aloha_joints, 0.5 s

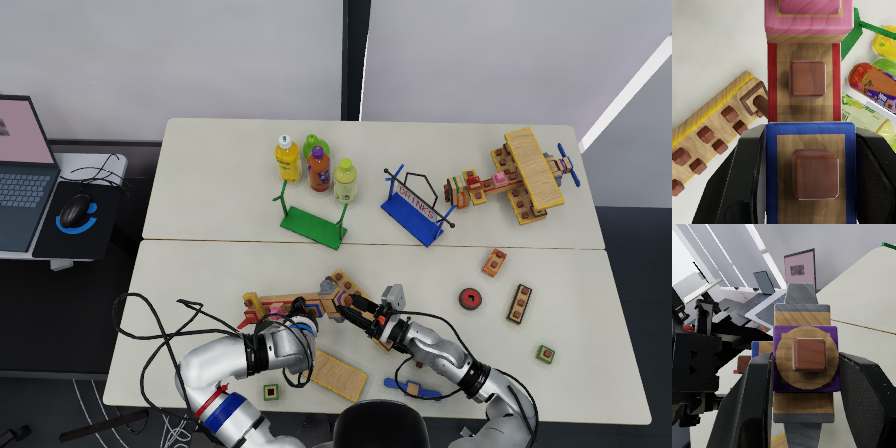R joints -41 -40 46 -16 79 7 5, 292 47 188, 48 88 0, 76 -41 -50, 31. L joints -101 69 -89 -37 77 -64 -52, 296 136 142, 70 4 -71, 65 36 67, 31. Camera 41 49 1048, 44 2 -90, 2 -100 -2
[-1.763, 1.212, -1.560, -0.641, 1.344, -1.121, -0.914, 0.38, -0.714, -0.695, 0.811, -0.273, 1.383, 0.115, 0.085, 0.38]

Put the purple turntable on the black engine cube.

[-1.769, 1.202, -1.568, -0.635, 1.323, -1.125, -0.931, 0.20, -0.700, -0.723, 0.797, -0.296, 1.407, 0.122, 0.088, 0.21]
